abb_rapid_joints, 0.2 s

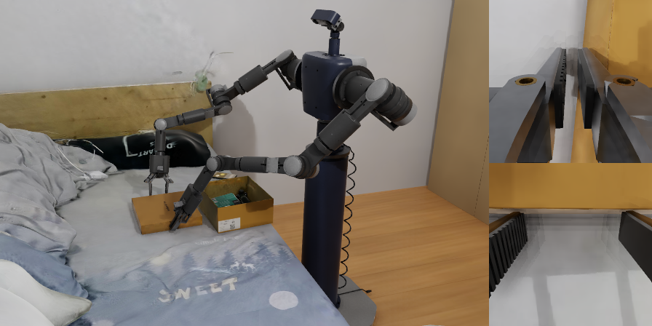R joints -37 70 61 -31 53 73 -99, 680 -347 27, 15 29 -95, 99 1 16, 65. L joints -127 -109 147 -44 -8 51 -70, 673 -30 28, 44 -29 -85, 11 -92 37, 9. Camera 982 1679 926, -32 -88 -34, -94 34 0
T_ROB_R: MoveAbsJ [-37.0,70.1,61.0,-31.0,53.3,72.9,-99.2], vmax, fine, tool0;
T_ROB_R: g_MoveTo 65.3;
T_ROB_L: MoveAbsJ [-126.6,-109.2,146.8,-43.9,-7.9,50.9,-69.8], vmax, fine, tool0;
T_ROB_L: g_MoveTo 8.6;

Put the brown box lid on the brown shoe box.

T_ROB_R: MoveAbsJ [-37.4,68.3,60.4,-36.8,54.4,75.6,-96.3], vmax, fine, tool0;
T_ROB_R: g_MoveTo 66.0;
T_ROB_L: MoveAbsJ [-127.6,-109.0,146.4,-47.2,-9.3,54.7,-69.5], vmax, fine, tool0;
T_ROB_L: g_MoveTo 10.5;
